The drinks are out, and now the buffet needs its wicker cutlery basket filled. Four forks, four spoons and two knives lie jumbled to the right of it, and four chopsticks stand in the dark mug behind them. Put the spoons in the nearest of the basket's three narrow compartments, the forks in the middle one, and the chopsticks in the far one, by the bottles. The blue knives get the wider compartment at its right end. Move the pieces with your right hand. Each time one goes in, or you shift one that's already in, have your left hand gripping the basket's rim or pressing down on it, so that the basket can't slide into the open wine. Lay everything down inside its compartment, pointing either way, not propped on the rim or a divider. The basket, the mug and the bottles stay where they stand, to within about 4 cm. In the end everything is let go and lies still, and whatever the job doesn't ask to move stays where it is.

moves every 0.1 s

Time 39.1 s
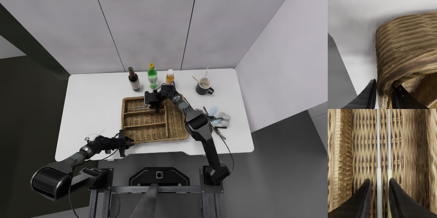C570 R481742345451587496491500600019 L457739286551585516491487599017

R504455501
R511460503502501500500
R517466504502502500500
R527476508503504500500
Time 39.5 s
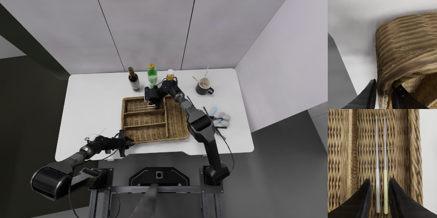C570 R482730347449586498492498600019 L457739286551585516491487599017

R536484512503506501500
R542490513503506501500
R543493514504506502500
R541492515505507503500
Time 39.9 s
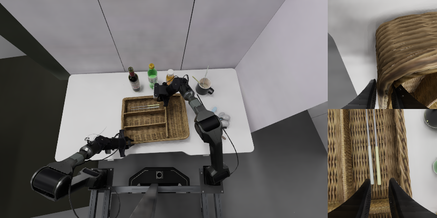C570 R496727351448586503499496600019 L457739286551585516491487599017

R540491515505507504500
R539490515505507504500
R540490515505506504500
R540491515505506504500
